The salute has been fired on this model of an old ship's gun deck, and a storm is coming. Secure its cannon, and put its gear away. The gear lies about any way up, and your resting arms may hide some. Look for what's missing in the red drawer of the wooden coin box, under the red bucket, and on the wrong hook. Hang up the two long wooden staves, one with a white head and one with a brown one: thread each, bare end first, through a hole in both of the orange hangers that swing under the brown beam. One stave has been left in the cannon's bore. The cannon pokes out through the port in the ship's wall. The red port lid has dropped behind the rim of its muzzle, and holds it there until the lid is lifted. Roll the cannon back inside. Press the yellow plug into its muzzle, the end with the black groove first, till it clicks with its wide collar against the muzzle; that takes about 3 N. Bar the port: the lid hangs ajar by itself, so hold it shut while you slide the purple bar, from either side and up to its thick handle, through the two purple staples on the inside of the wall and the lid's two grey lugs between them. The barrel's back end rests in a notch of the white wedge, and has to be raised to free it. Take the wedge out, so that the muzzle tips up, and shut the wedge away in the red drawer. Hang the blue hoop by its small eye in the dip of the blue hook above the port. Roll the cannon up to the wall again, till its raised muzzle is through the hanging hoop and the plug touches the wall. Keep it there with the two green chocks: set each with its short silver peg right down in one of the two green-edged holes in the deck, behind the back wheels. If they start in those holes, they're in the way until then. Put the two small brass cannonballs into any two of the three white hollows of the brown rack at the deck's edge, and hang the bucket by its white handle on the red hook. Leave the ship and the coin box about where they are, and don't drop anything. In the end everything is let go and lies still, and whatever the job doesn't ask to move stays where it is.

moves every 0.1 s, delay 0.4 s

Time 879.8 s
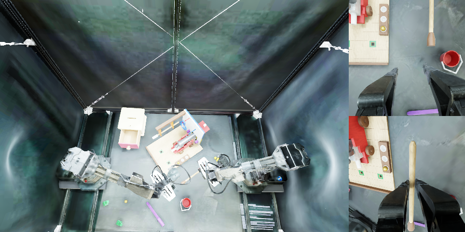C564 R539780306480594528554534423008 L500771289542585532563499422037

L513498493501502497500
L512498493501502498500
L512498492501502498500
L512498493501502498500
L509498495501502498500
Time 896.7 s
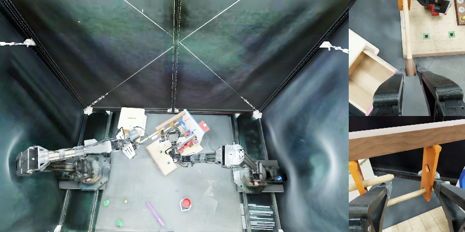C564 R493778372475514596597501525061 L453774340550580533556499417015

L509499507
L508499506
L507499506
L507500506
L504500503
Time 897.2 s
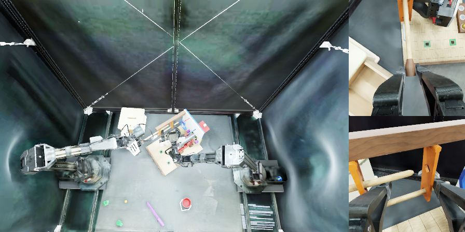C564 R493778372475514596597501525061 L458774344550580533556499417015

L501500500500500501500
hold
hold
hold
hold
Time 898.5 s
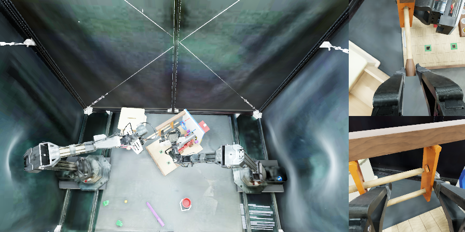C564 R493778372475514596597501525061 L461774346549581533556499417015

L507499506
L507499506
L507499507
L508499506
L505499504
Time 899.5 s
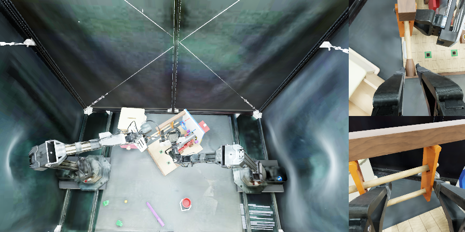C564 R493778372475514596597501525061 L466775349549581533556499417015

L501498501
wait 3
L503499503
L506499506
L509499507
L509501507
L509500507
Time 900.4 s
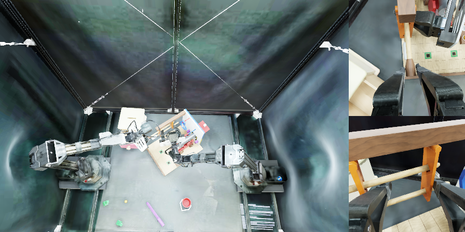C564 R493778372475514596597501525061 L467774349549581533556499417015

L509500506
L509500506
L508501505
L506501504
L506500504
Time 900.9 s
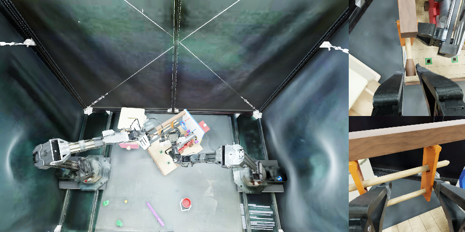C564 R493778372475514596597501525061 L471774352550580533556499417015

L506500504
L506500504
L504501502
L502500500
hold
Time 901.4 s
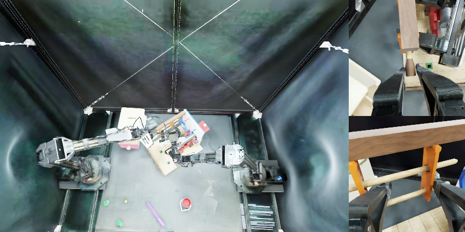C564 R493778372475514596597501525061 L474774355550580533556499417015

hold
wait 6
R508500488 L500500499500501500490
R517501476
R521497465
R520490458
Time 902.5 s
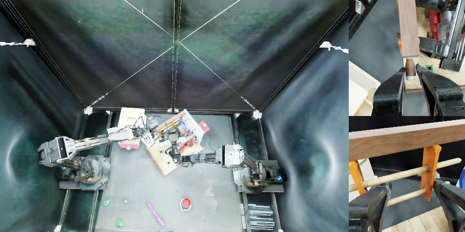C564 R493778372475514596597501525061 L475774355549580533556499417015

R516489468
R515485470499501501500 L500500500500500500521
R516481469498501501500 L500500499500500500521
R517476466497501502500 L500500500500500500515
R518472474493503503500 L492487495
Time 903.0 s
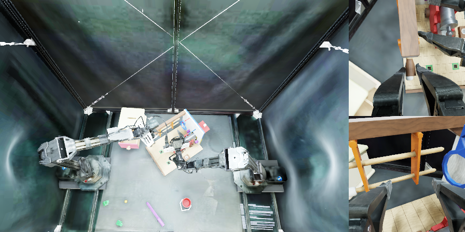C564 R500778362475514596597499525061 L475774355550581533556499417014

R520468485489506504500 L485475490
R522466499484508506500 L495467477
R523463506482510508500 L510468467499500501500
R519466509483509508494 L522473462
R516471511485508507494 L525477465500501502500
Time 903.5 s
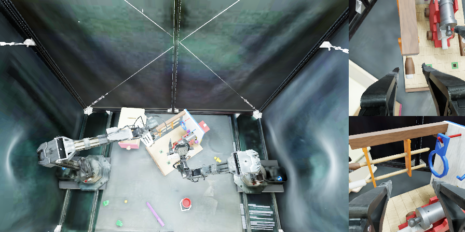C564 R507768350479520596598503521061 L473770354549581533556499417034

R513475509486507506500 L525482470
R508481507490505505500 L518488480500500503500
R509479506490505506500 L519489480
R511476507488507506500 L522489478499499503500
R512473508487507507500 L524489474
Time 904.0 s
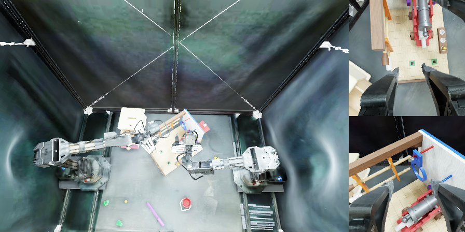C564 R515755352488540591599514507056 L480759340549581531556498417034

R515470511485508507500 L525495475499500503500
R517466511483509508500 L525502479498500504500
R512474509488507507500 L517503487499500503500
R513478509487508507493 L514514494498499503500
R514479509484508507493 L514525499497499504500
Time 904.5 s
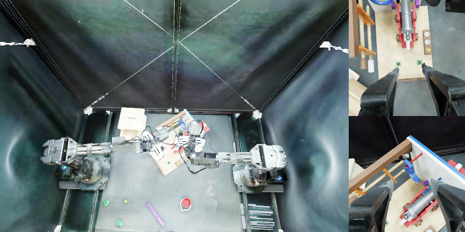C564 R520746355493555583598520494056 L489754330546584530556499417034

R515481510484509508494 L512534504497499505500
R514486511486508508500 L508538511497499505500
R512490508487507507500 L505539516497498504500
R511494508487506506500 L502541518498498505500
R511499508487506506500 L500545518498498506500
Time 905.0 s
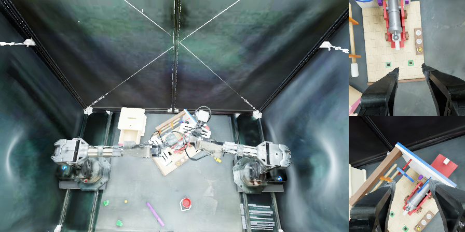C564 R527737360499572569594525476049 L496762326541587526556499417034

R511500508488506507500 L499545517497499506500
R507500506491504505500 L497534513498499505500
R506503506491504505495 L497533514498499504500
R507507506490505505495 L497538513498499505500
R509510508489506506500 L498543516497499505500
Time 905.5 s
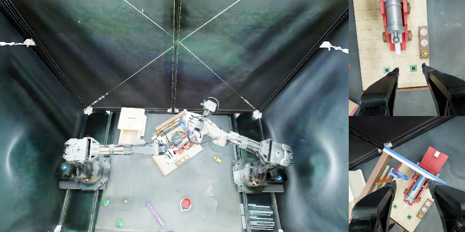C564 R532736363500583555589525462047 L499777331537590524557499418034

R507508506492504505500 L496533513498499505500
R510518507489505506500 L495520508498499503500
R513528508485507507500 L495508504
R510523508488506505500 L495504502
R511525508487507505495 L495503502
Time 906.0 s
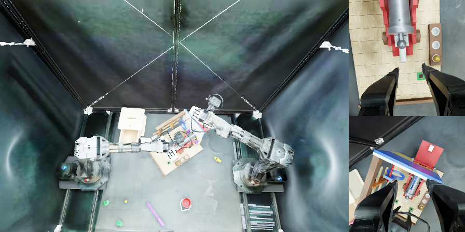C564 R536739366498591541583524450043 L501793337531593520557499418034

R511531507485507507495 L495503503
R509527507488506505500 L495503502
R511530510487507505500 L495503502
R511535508484507506500 L496502502
R509531507487506505500 L498501500
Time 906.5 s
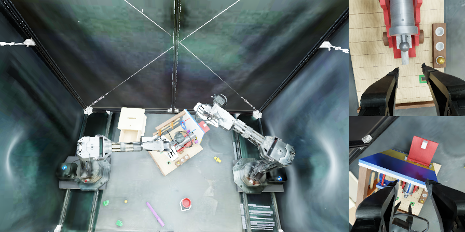C564 R541747368495597526577520439040 L501794337531593519557498418034

R510530509487507505495
R508530506487506505495
R509530507487506505500
R506521505491505504500
R504518504492504503500
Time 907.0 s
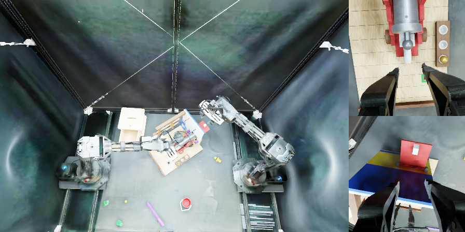C564 R547759372488599506568513428036 L499795338530593519557499418034

R503518503493503503500
R504518503493503503500
R504516504494503502500
R502514503494503502500
R502513503494503502500
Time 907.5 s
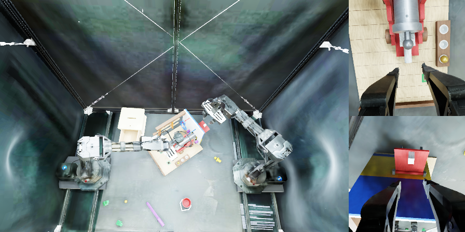C564 R550767374484599494562506422034 L499795338530593519557499418034

R502513502495503502500
R502513501495502502500
R501511501496502502500
R501509501497501502500
R500506501
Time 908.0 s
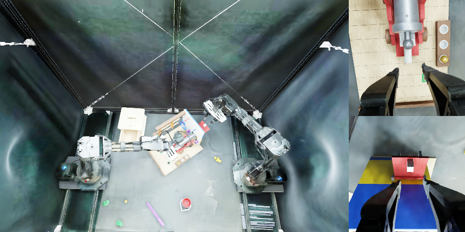C564 R552771376481598489559502419034 L499795338530593519557499418034

R499505501
R499505500
R498505500
R499504500
R500503501
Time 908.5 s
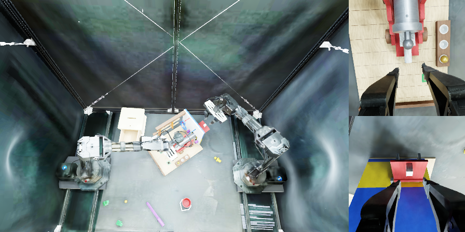C564 R553773376480597486559501419034 L499795338530593519557499418034

hold
hold
hold
hold
hold
